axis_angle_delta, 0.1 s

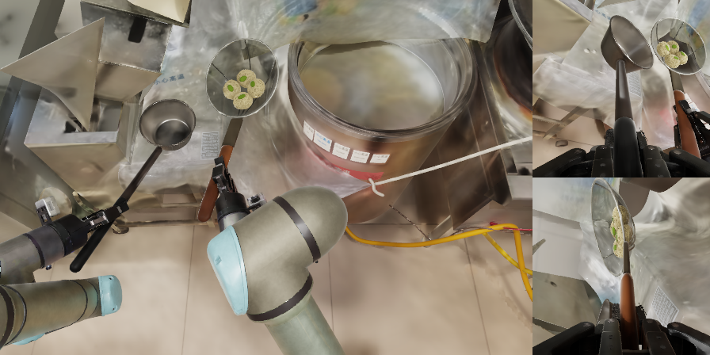R 544 127 774, 96 26 -14, -8 -25 -96, 18. L 402 355 815, 65 -48 -59, -1 -78 63, 24. Camera 64 -17 1681, 44 3 -90, 1 -100 -2

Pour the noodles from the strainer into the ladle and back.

right position: -0.6 -0.5 1.4; rotation: -0.69 0.67 -0.27 3.6; gripper: 0.0
left position: 0.8 -0.3 -0.1; rotation: -0.05 0.40 -0.92 1.8; gripper: 0.0
